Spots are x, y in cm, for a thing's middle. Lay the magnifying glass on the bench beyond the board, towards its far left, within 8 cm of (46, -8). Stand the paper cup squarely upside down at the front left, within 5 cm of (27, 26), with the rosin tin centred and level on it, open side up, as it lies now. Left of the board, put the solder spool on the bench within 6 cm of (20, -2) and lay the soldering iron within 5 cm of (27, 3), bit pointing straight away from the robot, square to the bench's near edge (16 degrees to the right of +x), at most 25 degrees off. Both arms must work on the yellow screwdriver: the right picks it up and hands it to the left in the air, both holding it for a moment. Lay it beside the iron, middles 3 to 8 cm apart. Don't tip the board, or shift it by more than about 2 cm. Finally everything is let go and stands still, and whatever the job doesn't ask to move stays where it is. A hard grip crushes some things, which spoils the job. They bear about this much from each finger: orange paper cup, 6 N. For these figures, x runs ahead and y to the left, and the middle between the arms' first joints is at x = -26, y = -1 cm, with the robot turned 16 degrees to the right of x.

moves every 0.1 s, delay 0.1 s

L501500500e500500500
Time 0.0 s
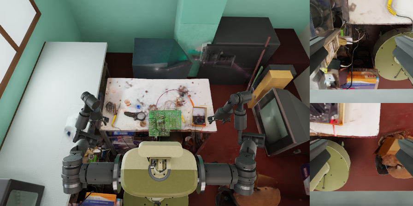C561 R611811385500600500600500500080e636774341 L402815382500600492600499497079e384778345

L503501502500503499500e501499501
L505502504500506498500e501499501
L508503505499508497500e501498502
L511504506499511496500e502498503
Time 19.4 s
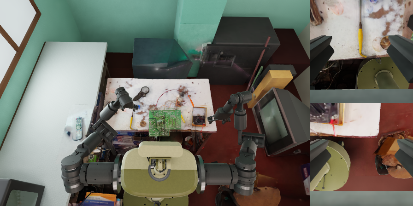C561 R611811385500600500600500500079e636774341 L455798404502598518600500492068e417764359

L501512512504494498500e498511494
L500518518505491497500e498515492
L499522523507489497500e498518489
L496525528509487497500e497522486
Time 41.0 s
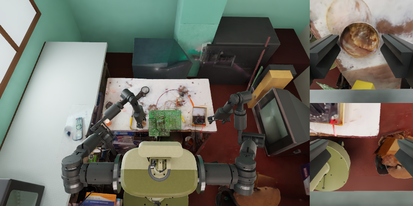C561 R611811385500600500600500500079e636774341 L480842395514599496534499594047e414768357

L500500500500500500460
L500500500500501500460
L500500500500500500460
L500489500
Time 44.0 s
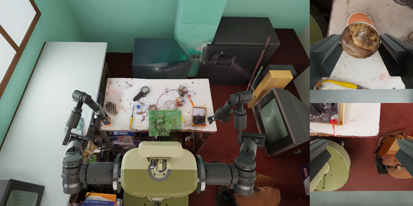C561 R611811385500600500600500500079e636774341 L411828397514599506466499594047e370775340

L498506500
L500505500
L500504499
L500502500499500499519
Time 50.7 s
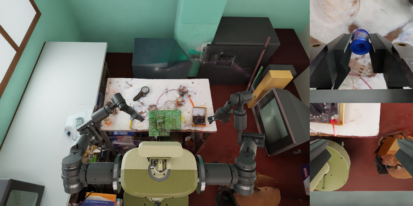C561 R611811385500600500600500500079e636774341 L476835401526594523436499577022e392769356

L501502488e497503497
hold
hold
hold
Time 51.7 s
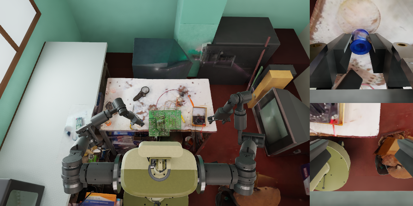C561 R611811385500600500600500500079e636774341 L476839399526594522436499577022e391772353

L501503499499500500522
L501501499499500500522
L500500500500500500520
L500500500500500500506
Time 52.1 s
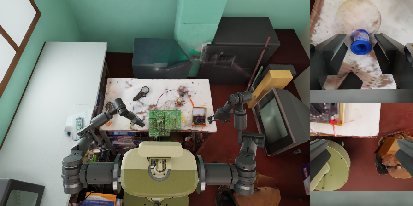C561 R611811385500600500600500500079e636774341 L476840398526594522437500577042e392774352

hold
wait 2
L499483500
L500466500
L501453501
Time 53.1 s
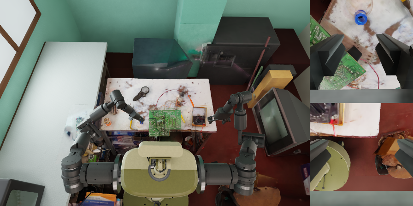C561 R611811385500600500600500500079e636774341 L476811398526594521436500577042e395761360

L501446500
L501468500
L501491500
hold
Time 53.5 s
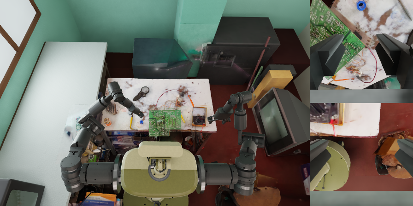C561 R611811385500600500600500500079e635773342 L477797398527594522437500578042e398754364

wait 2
R497490501500500500460
R494480501500500500460
R493476502500500500461
R493476503500500500481e506478513
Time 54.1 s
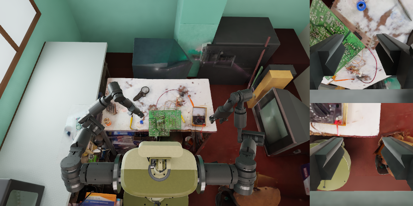C561 R610804385500600501600500500030e635770345 L477797398527594522437500577042e398754364

R496486502e509484506
R500496501500499500505
hold
hold
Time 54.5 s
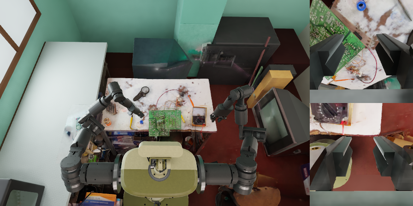C561 R608801385499600500600501500029e635767347 L477797398527594522437500577042e398754364

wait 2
R494505503501498501500e498504498
R477518512504493505500e491515495
R456533521507487509500e482527489
R439543525509483512500e474535483
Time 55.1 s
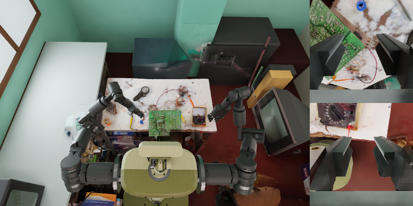C561 R599808391492600506599507511029e631772344 L477797398527594522437500577042e398754364

R430545525511482514500e470539478
R429542522512483514500e469538474
R436536517512486512500e471532474
R449526511510490509500e476525477
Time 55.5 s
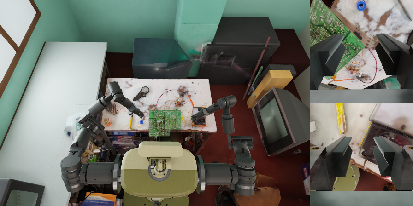C561 R570825401471594519590520539029e621786336 L477797398527594522437500577042e398754364

R469515506506495505500e485514486
R488506502502499502500e494505495
R498501500
hold
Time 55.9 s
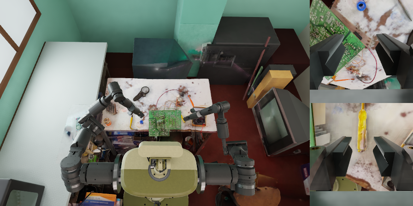C561 R563829402466591522587522543029e615790332 L477797398527594522437500577042e398754364

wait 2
R498505499496499499500
R495511498492498497500
R494512498491498496496
R494511498492498496500
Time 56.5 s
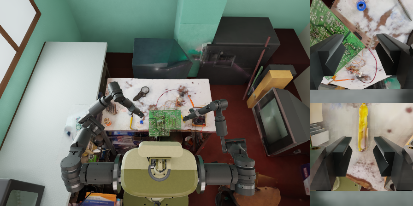C561 R561833402469594513587523543029e613789334 L477797398527594522437500577042e398754364

R496512499496498498500
R498513500
R500514500
R500508500
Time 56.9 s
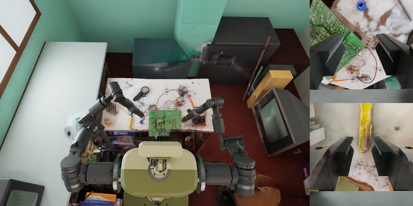C561 R560838402470595509587523544025e611787336 L477797398527594522437500577042e398754364

R500504500
R500503500
R500502500500500500494
R500501500500500500494
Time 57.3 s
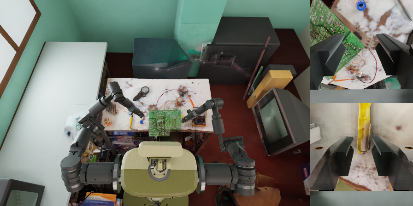C561 R560839402470595509587523544024e611788336 L477797398527594522437500577042e398754364

R500500500500500500489
R500500499499500500490
R500500499499500500491
R500500500500500500493
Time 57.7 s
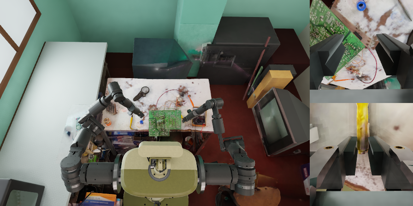C561 R560839402470595509587523543014e611788336 L477797398527594522437500577042e398754364

R500500500500500500495
R500500500500500500495
R506489500500500500504
R512478500
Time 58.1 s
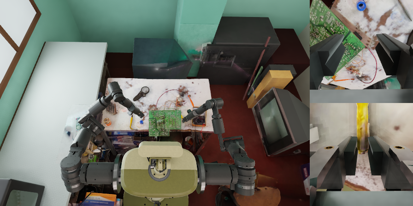C561 R560838401470595508587524544014e611787337 L477797398527594522437500577042e398754364

R512466501
R509458501
R508455502
R508455501
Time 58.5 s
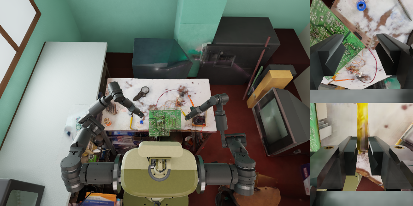C561 R565822401470595508587524544014e613781342 L477797398527594522437500577042e398754364

R508455501
R508455501
R505474501
R501492501
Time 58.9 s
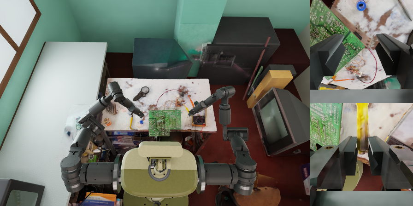C561 R568806402470595509587523544014e613775349 L477797398527594522437500577042e398754364

hold
hold
R496500500500501501500e498501500
R485499500499504502500e493502500
R471498499499507504500e486503500
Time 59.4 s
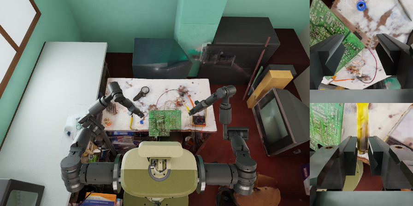C561 R566806401469595509588525541014e612774349 L477797398527594522437500577042e398754364

R458495498499509507500e479504499
R448493496497511508500e474504498
R441490494496512509500e470503498
R437487491496512511500e468504496
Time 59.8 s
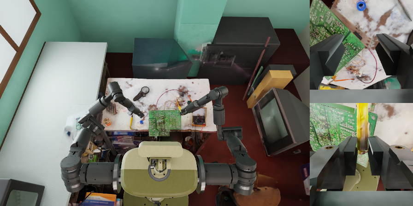C561 R545803400460591511590537524014e602776348 L477797398527594522437500577042e398754364

R437484489496512512500e469503494
R440482487495511511500e470502494
R446481486494510510500e472500495
R454482487495509509500e476499495
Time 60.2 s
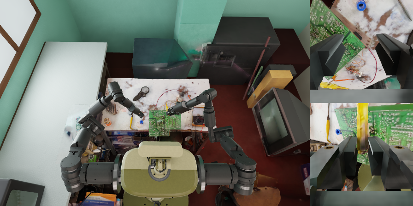C561 R520796395448584512585552504014e591776347 L477797398527594522437500577042e398754364

R465485490496506507500e483500495
R480491494498503504500e490499497
R492496498e496500499
hold
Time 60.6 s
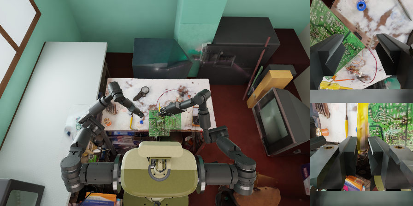C561 R510792393443581513581558497014e585776345 L477797398527594522437500577042e398754364

hold
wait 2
L502498502499497498500e501500500
L510495506494490495500e506498501
L520492511488481491500e514495503
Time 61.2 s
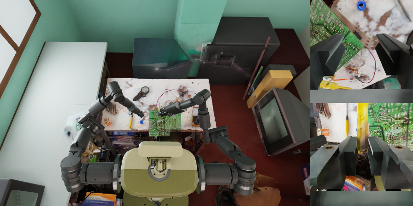C561 R510792393443581513581558497014e585776345 L477797399528594519431505572042e400753364

L530487513483475487500e520493504
L535484512479472485500e523492504
L539483509476471484500e525491503
L540483506475473486500e524490503
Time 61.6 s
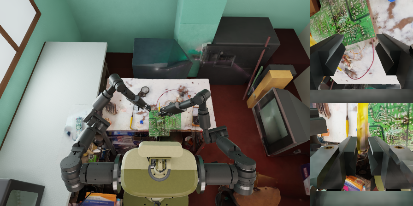C561 R510792393443581513581558497014e585776345 L492791404542591505413539531042e408751365

L536485502476477488500e523490502
L529487499481482491500e517493501
L517492499488490495500e511495500
L507496500496497498500e505498500
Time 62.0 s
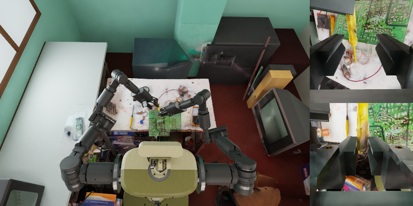C561 R510792393443581513581558497014e585776345 L503786404554584493416553495042e415748366

hold
hold
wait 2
L504503500500500500492
L506506501499499500492
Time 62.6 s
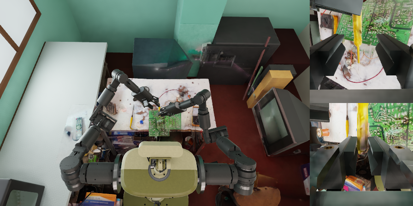C561 R510792393443581513581558497014e585776345 L504786405554584493416554494040e416748366

L507506501499499499494
L506506501
L505506500
L505505500
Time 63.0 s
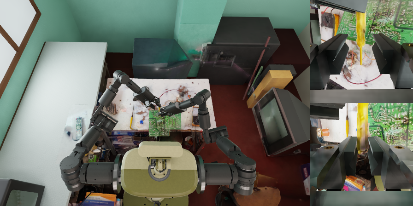C561 R510792393443581513581558497014e585776345 L507788405555583493416554492032e417748366

L504504501e497496502
L503503501e496495502
L502503501
L502504499
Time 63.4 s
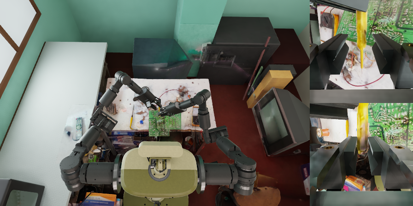C561 R510792393443581513581558497014e585776345 L508790405555583493416554493032e417748366

L502503499
L502503500
L502503500
L502503500
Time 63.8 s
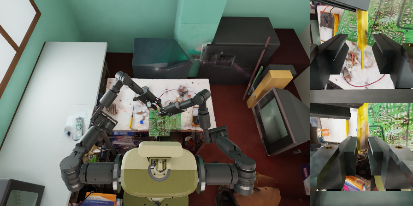C561 R510792393443581513581558497014e585776345 L509791405555583493416554492032e417748366

L502502500e496496502
L502502500e495496502
L500502500
L501502500
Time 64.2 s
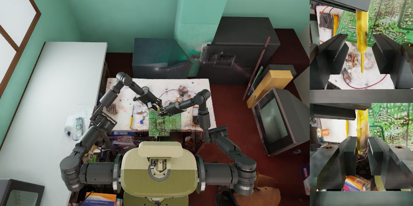C561 R510792393443581513581558497014e585776345 L510793405555583493416554493032e416747366

L501502500
L502502499
L502502500
L501502500
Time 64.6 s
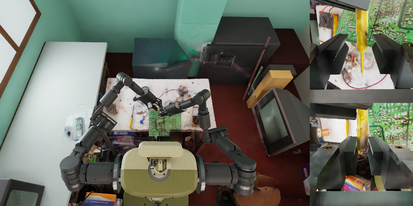C561 R510792393443581513581558497014e585776345 L511793405555583493416554493032e417747366

L501502500500500500493
L501502499500500500493
L501502500500500500494e497496502
L501501500e496495502
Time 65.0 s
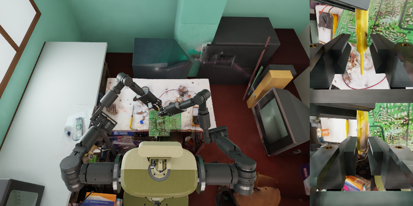C561 R510792393443581513581558497014e585776345 L511794404555583493416554493025e416748366

L500500500500500500475
L500500500500500500475
L500500500500500500485
L500500500500500500487
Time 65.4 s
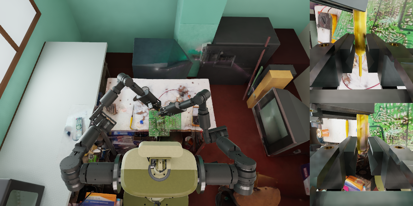C561 R510792393443581513582558497014e585776345 L511795405554584493416554493013e416747366

L500500500500500500487
L500500500500500500487
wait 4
R500500500500500500523
R500500500500500500523
R500500499500500500518
